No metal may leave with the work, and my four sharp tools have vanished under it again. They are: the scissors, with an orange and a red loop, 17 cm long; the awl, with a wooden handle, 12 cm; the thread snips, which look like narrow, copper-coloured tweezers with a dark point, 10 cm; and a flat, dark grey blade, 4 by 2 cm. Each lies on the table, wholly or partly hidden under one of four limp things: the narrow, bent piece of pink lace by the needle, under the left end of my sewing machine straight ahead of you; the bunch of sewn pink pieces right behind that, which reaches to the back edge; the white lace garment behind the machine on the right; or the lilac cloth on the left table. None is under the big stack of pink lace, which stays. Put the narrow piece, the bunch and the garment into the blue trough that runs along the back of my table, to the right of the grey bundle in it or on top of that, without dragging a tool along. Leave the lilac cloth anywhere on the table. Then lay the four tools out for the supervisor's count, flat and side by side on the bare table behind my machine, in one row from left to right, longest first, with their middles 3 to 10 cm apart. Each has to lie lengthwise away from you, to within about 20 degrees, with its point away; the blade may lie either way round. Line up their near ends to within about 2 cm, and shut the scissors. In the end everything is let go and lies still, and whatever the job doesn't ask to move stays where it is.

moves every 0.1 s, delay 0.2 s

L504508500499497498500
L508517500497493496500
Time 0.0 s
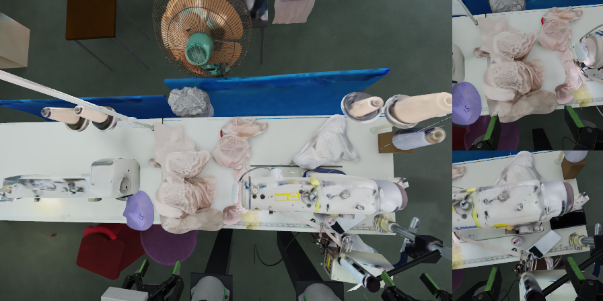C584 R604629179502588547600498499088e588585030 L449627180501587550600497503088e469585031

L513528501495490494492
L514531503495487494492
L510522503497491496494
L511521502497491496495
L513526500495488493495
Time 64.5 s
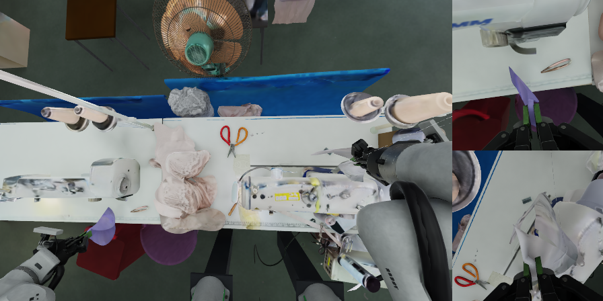C584 R587642250508600506559500419010e588566126 L349672176500598522600499501009e443562107

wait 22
R489500506501501502490 L487501501
R477500512501503502490 L475501502
R469501518501504502490 L464503504
R469502519501504502490 L464503506
R471501519501505502490 L464502506
R482500511500503501490 L478501503
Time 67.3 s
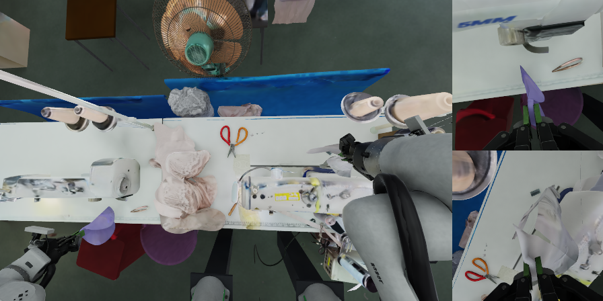C584 R576643255504600507555504416010e586568130 L337673176500598522600500501009e437565111

R480500512500503501490 L478501503
R476500516501504502490 L472500504
R467501520502504502490 L462502504500501500492
R480502513501503501490 L476503503
R485501515502503501490 L479501505
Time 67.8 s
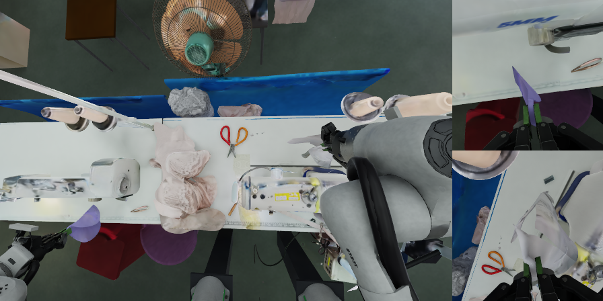C584 R561643263501600509548508413010e583573138 L320674178500598522600500501009e426573117

R482500520503504502490 L473500505
R471503526503504503490 L461503504
R482504518502503501490 L475505504
R488501520503502501490 L485510506501501500492
R486500524505503502490 L487516507
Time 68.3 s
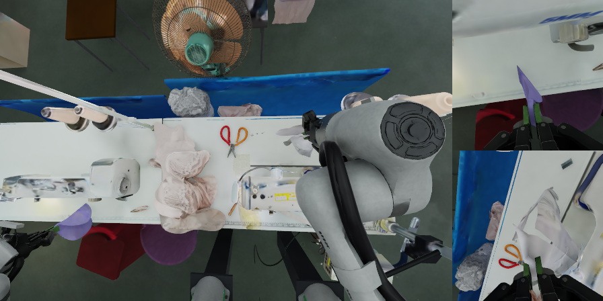C584 R551644271498599513543513411010e580579145 L307676179500598522600500501009e416581121

R478504532506504503490 L478525508502500500492
R486505521504502502490 L484517507
R491502522505502502490 L502516505502500500492
R492500528507502503490 L517521504502500500492
R487505536508502503490 L521531505503500500492
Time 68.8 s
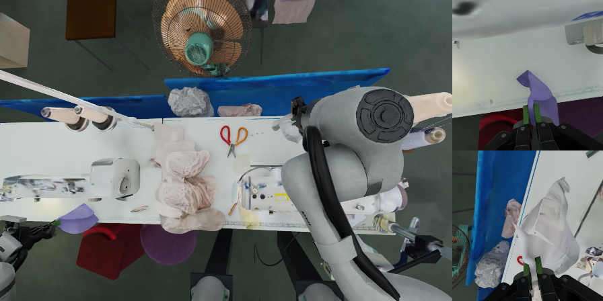C584 R545644283494597522538522410010e577587152 L302684182500597525600500500009e410588124

R491507524505502502490 L512521504
R493502523506502502490 L511516503
R493499528508502502490 L516519503501500500492
R491505537509502503490 L522529504502500500492
R493508524506501502490 L513519503
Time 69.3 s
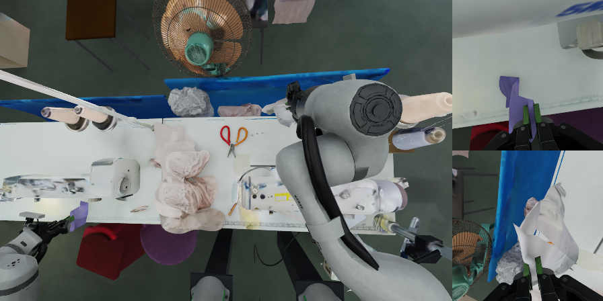C584 R540645297489593534533536413010e575595158 L311696184501596528600499500009e412586124

R494507522506501502490 L511514501501500501492
R493507525507502504490 L514516502501500500492
R491515534508502505490 L519527502502500500492
R494514522505501502490 L510516502
R496516509502500502490 L507513500
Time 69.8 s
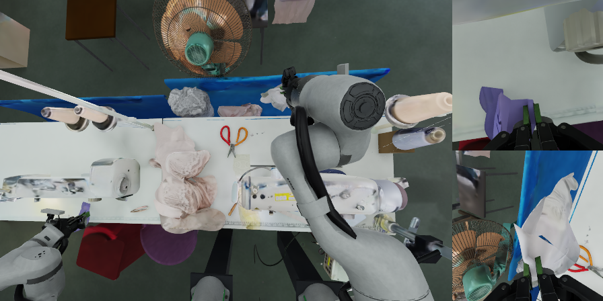C584 R536651312484587546528548417010e574606164 L320708185501595531600499500009e413586124

R497522501501500503490 L510515500
R498535505502500504490 L515523500
R499526505 L508515501
R497521501500499502490 L504508501
R497524498499499503490 L504506500
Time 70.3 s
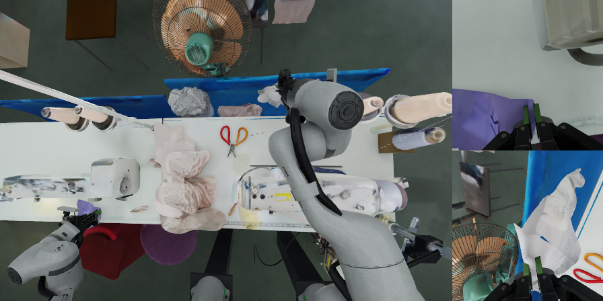C584 R535665315480585548525552418010e574613167 L325716185500595531600500501009e412587125

R499537498499499503490 L507511500
R500525501 L504509500e501503506
R498521500500500502490 L501505501e502502505
R498525498500500503490 L501502501
R499538499500499504490 L502503501
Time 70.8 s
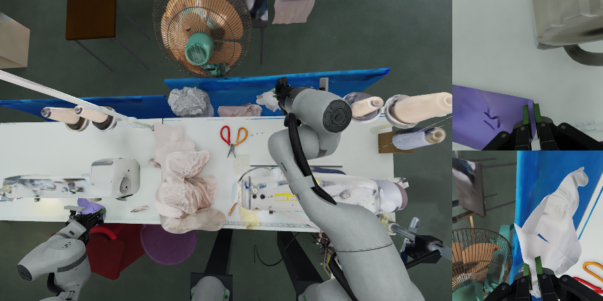C584 R535676315476585547523552418010e576616168 L327719185500595532600500501009e412587126

R499526501 L501503500
R498521500500500502490 L500502500500500500528
R497524499500500503490 L500501501500501500528
R498538499500499503490 L500501501500501500526
R500526501 L500502500500500500517
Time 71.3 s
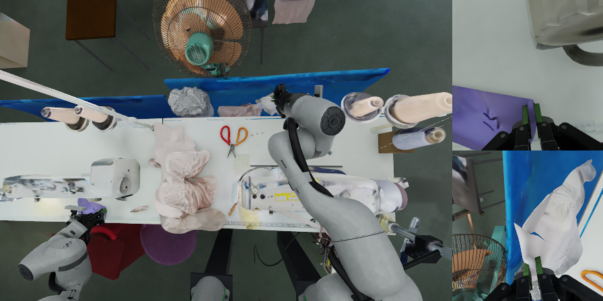C584 R535691314472584546520552417010e577620170 L327719185500595532600500500019e412587127

R499521500500500502490 L499502500500500500508
R497520499499500503490
R499530499499499503490
R499526501
R497512500
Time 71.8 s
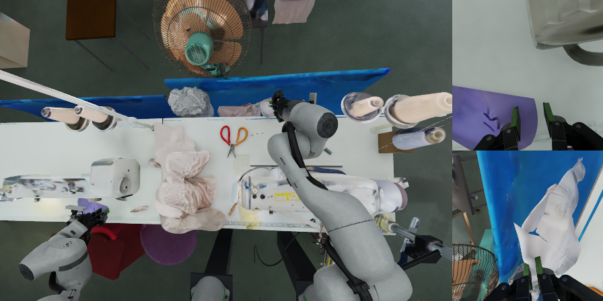C584 R536707313468583545518552417010e578626171 L327720185500595532600500500036e412588127

R497510499500500501490
R498512499500500502490
R499514499
R498513498
R497508499
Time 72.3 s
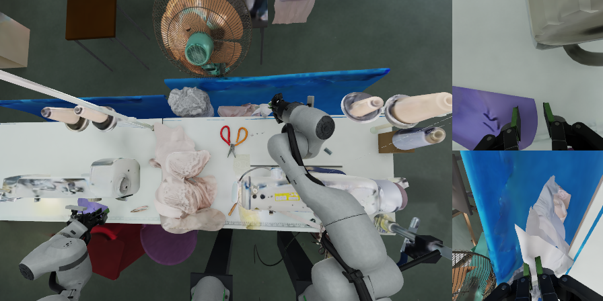C584 R536713314466582546516553417010e578632172 L327720185500595532600500500036e412588127

R497508499499499501490
R498509499
R498510499
R498507499
R497504499500499500526
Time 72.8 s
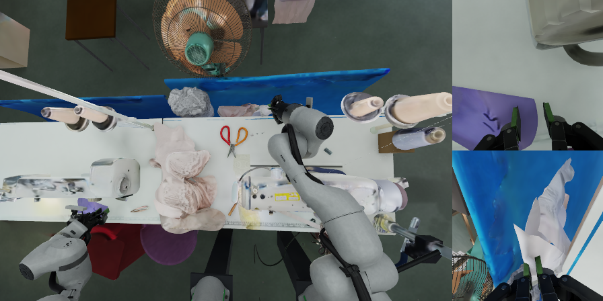C584 R536716314465582545516553417010e578635172 L327720185500595532600500500036e412588127

R498502499500499500526
R498502499500500500525
R499502499500500500516
R498502499500500500506
hold
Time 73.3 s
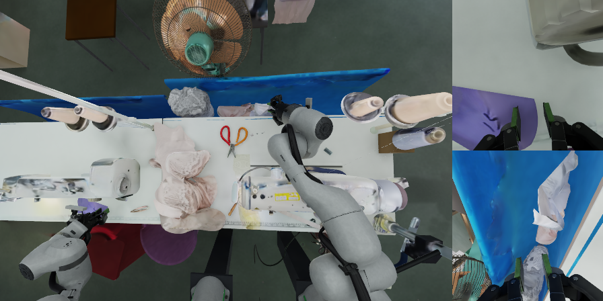C584 R535717313464582545516553416036e578636172 L327720185500595532600500500036e412588127

hold
hold
hold
hold
hold
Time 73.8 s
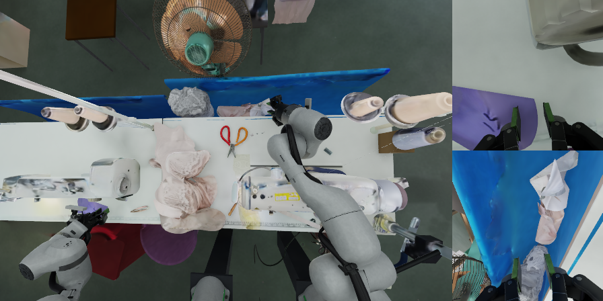C584 R535717313464582545516553417036e578634172 L327720185500595532600500500036e412587126

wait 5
R499490492501494495500 L500491500
R498479484503488490500 L500483500
R497470477501489490500 L510481497500495498500
R498471475500492491500 L519486493501491495500
R499476475500493491500 L523489492502491495500
R498486483500496494500 L513491495501494497500
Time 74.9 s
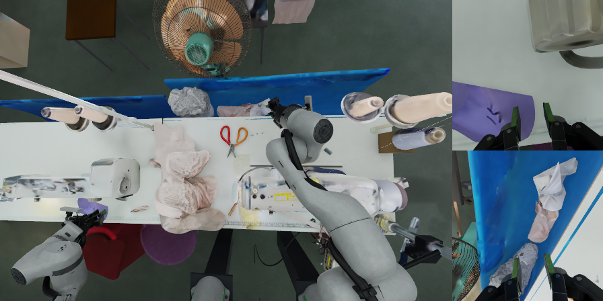C584 R534706306469585542536552422036e579620170 L330714185502595532600496506036e415584125

R498483483500495494500 L519495496500494496500
R499480482500493492500 L527499496500491495500
R497472475499492491500 L534497494501490495500
R497479482499495494500 L522496496501494497500
R500484483499495494500 L521497498500494497500
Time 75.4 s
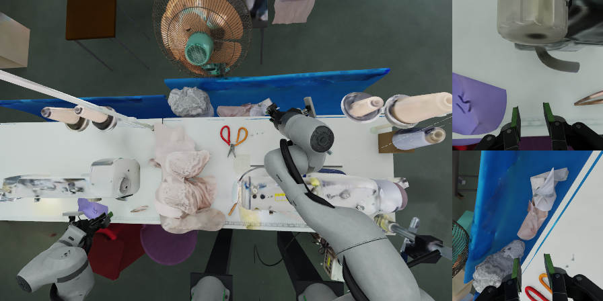C584 R532695296476589539552546428036e578604164 L342711182505594535597487521036e421578122

R500483482499493493500 L525498499499491496500
R496472475499492492500 L535495499498490496500
R498478482499495494500 L522494499499493498500
R500484483499495494500 L520497499498493497500
R499483482499493493500 L525500498497491496500
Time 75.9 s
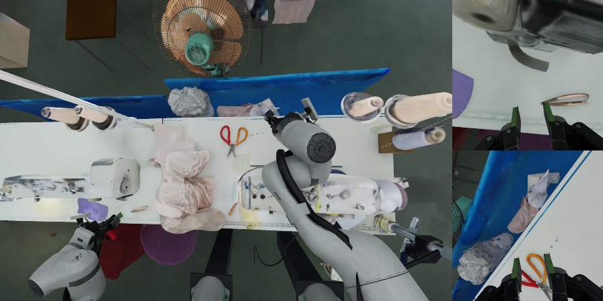C584 R531683287481591536564539434036e577591155 L355709183506594534593481533036e428572120

R496472475498492492500 L534498500496491496500
R498479481498495494500 L522496500498493498500
R500485482499494494500 L506499498498486496500
R499486480499492493500 L498500498498476493500
R496475471498491493500 L501500500497474491500
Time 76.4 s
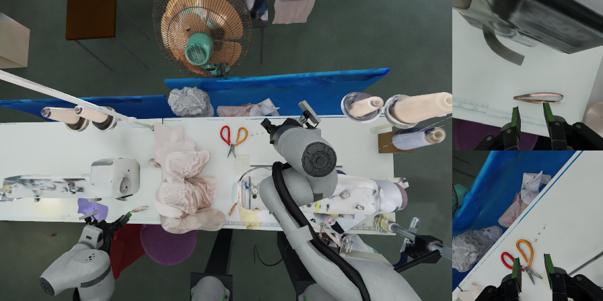C584 R530673277488594533577529443036e576581147 L365709182508594532579475556036e434569119

R498480479498494495500 L502500501498483495500
R500487481499494496500 L500500500498483495500
R499489477499492495500 L500500499498476492500
R496479468498491494500 L501500500498474491500
R498483477499494495500 L501500500498483494500
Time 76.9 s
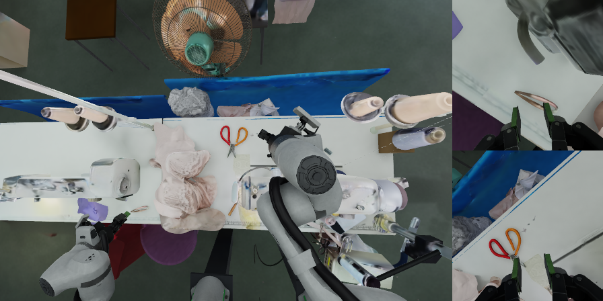C584 R529663265493595529586521454036e576574139 L365709182508594532545468583036e435569120

R499490479499494496500 L500500501498483495500
R498493474499491496500 L500501500498476492500
R497484465498490495500 L500501500498473491500
R499486475498493497500 L501500500498483495500
R499495477499493497495 L501499501498487496500
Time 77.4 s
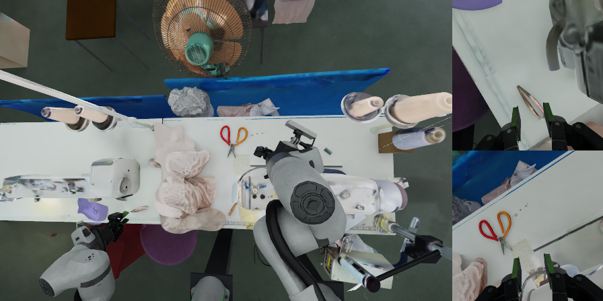C584 R527656252496596527593514466036e577568129 L365709182508594532507467594036e435569120

R497499473499490498495 L500500500498483494500
R496493462499490497500 L500500499498482494500
R499491474499494498500 L500500500499488496500
R499499476499493499500 L511503504496494498500
R497504472499490499500 L519507505492495499500
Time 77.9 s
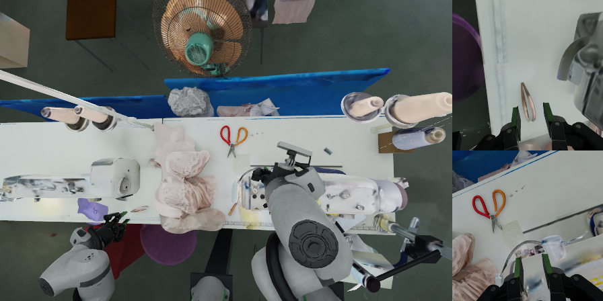C584 R527652238497597524597509478031e579563117 L365709183508595531479471593036e436569122

R497501461500489499500 L524509507489495499500
R498497473500493499500 L514505504493496500500
R498503476500493501500 L506506502493498500500
R497509474500490501500 L504509503491498500500
R497509463500489501500 L508513509488497500500
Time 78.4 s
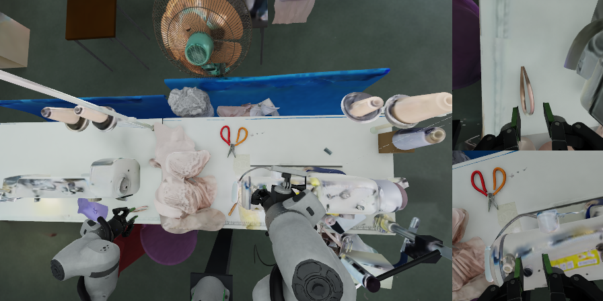C584 R525653225494597523600508494031e581559105 L373712185508598519473484595036e439570126

R498503473500494500500 L504509508492498501500
R497506477500493500500 L500502501497499501500
R496512474500490500500 L498498496
R494514464500489501500 L501498498
R497506476501493500500
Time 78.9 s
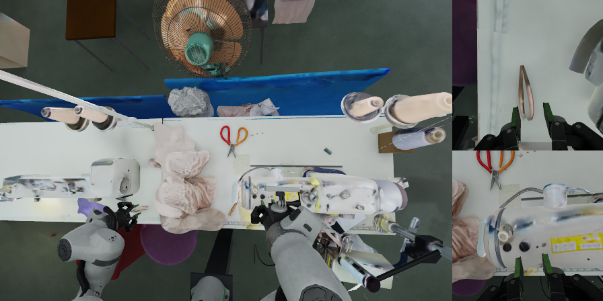C584 R523658210489597521599509511031e583558096 L374716188508599508470494595036e439573131

R495510480500493500500
R492518478500491500500
R489522470500489500500
R495512480501493500500
R493514486500494499500
